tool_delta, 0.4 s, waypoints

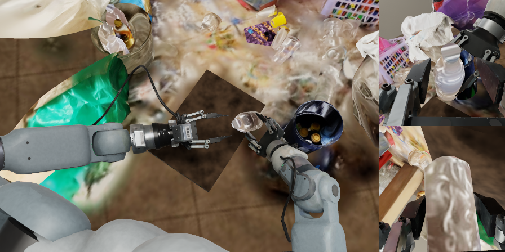R 180 946 297, -35 58 74, -54 52 -66, 55. L 95 848 256, 98 7 17, 14 27 -95, 52. Camera 1189, 0 96 29, 100 0 0

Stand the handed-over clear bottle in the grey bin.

R500500500500500500459 L498500528500501501491
